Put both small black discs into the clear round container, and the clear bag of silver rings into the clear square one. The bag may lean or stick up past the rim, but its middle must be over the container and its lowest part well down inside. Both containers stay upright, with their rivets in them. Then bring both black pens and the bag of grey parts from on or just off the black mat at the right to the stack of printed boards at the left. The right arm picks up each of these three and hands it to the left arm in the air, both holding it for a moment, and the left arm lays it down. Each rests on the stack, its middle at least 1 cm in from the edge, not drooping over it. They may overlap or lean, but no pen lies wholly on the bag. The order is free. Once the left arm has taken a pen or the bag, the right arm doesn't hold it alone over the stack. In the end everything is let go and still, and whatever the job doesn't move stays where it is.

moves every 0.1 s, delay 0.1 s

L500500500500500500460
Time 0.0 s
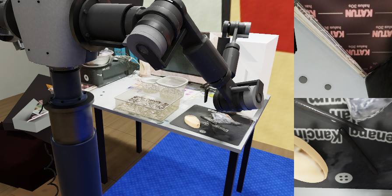C523 R574617495496600497582502443074e565584437 L390604593500600499475501597074e313542596

R496501502 L500501498500500500460
R496501502 L500501498500500500462
R498501502 L501500499500500500481
R498501502
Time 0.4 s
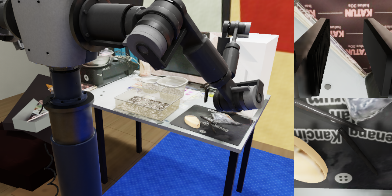C523 R575617495496600498582502443074e565584437 L390604593500600499475501597023e313542596

R497500501
hold
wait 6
L515500502499498499500e514500505
L550498505499492499500e547498514
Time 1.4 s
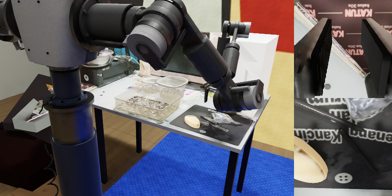C523 R574617495496600498582502443074e565584437 L392604593500600499473501596024e319541597

L576495504499489500500e574493518
L567494499500493500500e566491513
L532496498e532495505
L508498499
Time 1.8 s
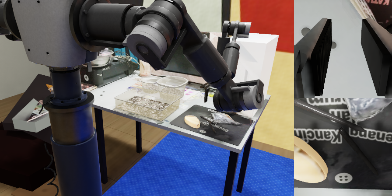C523 R574617495496600498582502443074e565584437 L415602594501600498462502593024e337540601

hold
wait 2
L518524502500497500500e514509498
L550571503501493500500e540526493
L553583498502493501500e547531490
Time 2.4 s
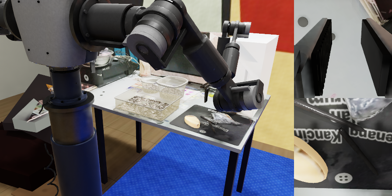C523 R574617495496600498582502443074e565584437 L425614597502600501457501590024e342542600

L525546493500498502500e527518493
L505512495
hold
hold
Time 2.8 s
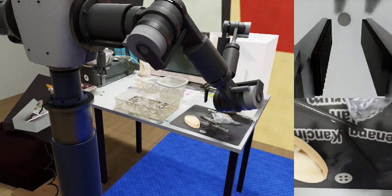C523 R574617495496600498582502443074e565584437 L432626595501600501455500589024e351549598

hold
L500509500e501504499
L500526499e499512496
L499531497e499514495
L498518497e500508497
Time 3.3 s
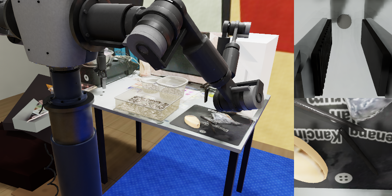C523 R574617495496600498582502443074e565584437 L432634595501600501455500589024e351551598

L498505499
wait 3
L500501500
L501502500
L501502500
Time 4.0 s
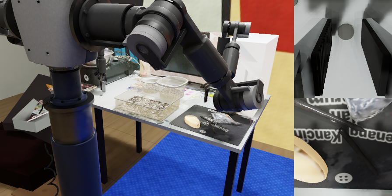C523 R574617495496600498582502443074e565584437 L431635595500600501455500589024e351552597

L501502500
L500502500
L500502500
L501503500
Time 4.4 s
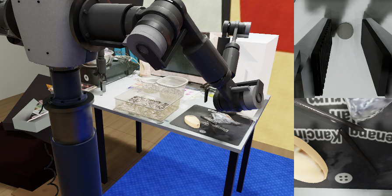C523 R574617495496600498582502443074e565584437 L431636595501600501455500589024e351553597

L501503500
L500501500500500500496
hold
hold
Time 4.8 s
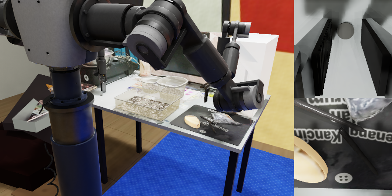C523 R574617495496600498582502443074e565584437 L432636595501600501455500589021e351553597

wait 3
L500501500
L500503500
L500502500
hold
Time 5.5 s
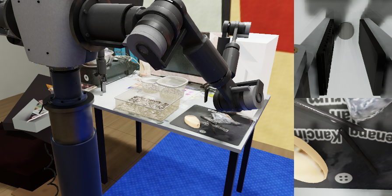C523 R574617495496600498582502443074e565584437 L432637595501600501455500589020e351553597

hold
L500500500500500500493
L500500500500500500493
hold
hold
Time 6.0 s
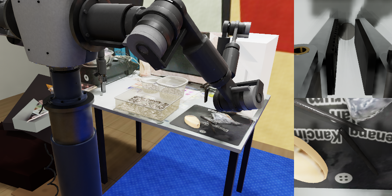C523 R574617495496600498582502443074e565584437 L432637595501600501455500589013e351553597

hold
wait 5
L500499500500500500513
L500497500500500500513
L501498500500500500510
